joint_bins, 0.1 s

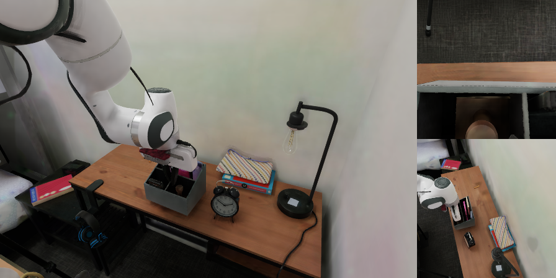R joints -40 11 34 -141 -14 154 -125, 489 -37 109, 3 1 -100, 6 100 1, 4. Camera -27 -389 643, 80 32 -51, 37 -93 -1

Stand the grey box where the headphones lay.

127 129 128 127 128 129 126 0
